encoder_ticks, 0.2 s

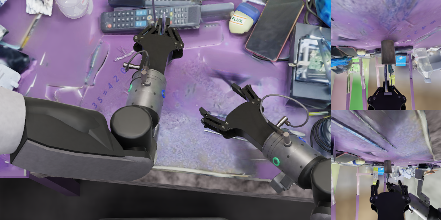R joints 81 69 -127 -127 -108 4 27, 393 -104 134, 69 52 -50, -60 80 0, 69. L joints -89 18 129 -103 78 33 -65, 532 2 170, 93 -17 -33, 17 99 -1, 6. Camera 151 9 851, 30 -1 -95, -1 -100 1
2971,2837,608,607,823,2096,2354,69,1031,2256,3519,880,2931,2419,1306,6

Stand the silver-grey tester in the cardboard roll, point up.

2971,2837,608,607,823,2096,2354,70,1040,2252,3523,887,2935,2424,1306,0
